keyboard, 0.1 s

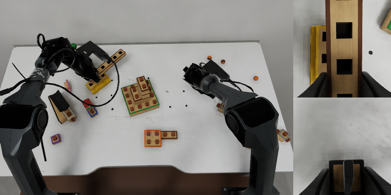R 221 807 455, 36 87 35, 63 5 -77, 31. L -219 735 459, 24 96 15, 72 -7 -69, 31. Camera 850, -1 90 44, 100 1 0

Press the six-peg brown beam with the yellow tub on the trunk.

R> x31 L> a1 f5 w1 e1 j1 x31
